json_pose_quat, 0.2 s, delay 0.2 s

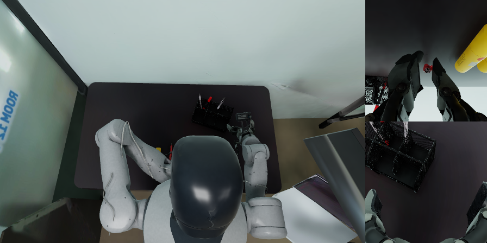R 453 -247 196, 80 13 -59, 15 -99 -1, 121. L 269 122 48, 40 0 -92, -2 100 -1, 11. Camera 29 35 1310, 36 2 -93, 3 -100 -1
{"right": {"position": [0.453, -0.247, 0.196], "rotation": [0.039, -0.889, -0.065, -0.452], "gripper": 0.121}, "left": {"position": [0.269, 0.122, 0.048], "rotation": [0.204, -0.011, 0.979, 0.000], "gripper": 0.011}}

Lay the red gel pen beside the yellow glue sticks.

{"left": {"position": [0.259, 0.122, 0.018], "rotation": [0.199, -0.008, 0.980, 0.000], "gripper": 0.006}}
